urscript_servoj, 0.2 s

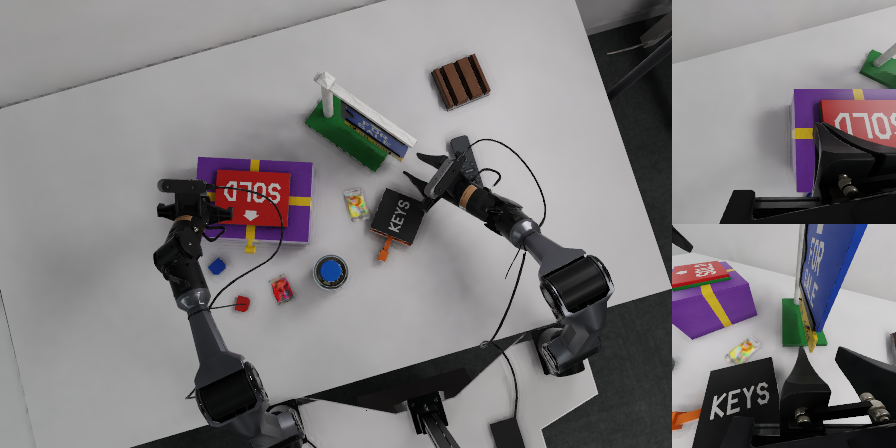R joints 11 109 -47 -41 -38 23, 435 -117 74, 70 54 -46, 61 -79 0, 41. L joints 8 107 -84 -25 39 42, 488 315 139, 56 -18 -81, -32 -95 -2, 0. Camera 223 105 1470, 10 -2 -99, -27 -96 -1
servoj([0.1925, 1.9080, -0.8184, -0.7153, -0.6647, 0.4087]) # right
rq_move(151) # right
servoj([0.1437, 1.8673, -1.4576, -0.4369, 0.6868, 0.7370]) # left
rq_move(255) # left

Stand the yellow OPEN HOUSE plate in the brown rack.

servoj([0.1865, 1.9263, -0.8347, -0.7286, -0.6800, 0.4117]) # right
rq_move(152) # right
servoj([0.1474, 1.8828, -1.4767, -0.4573, 0.7029, 0.7493]) # left
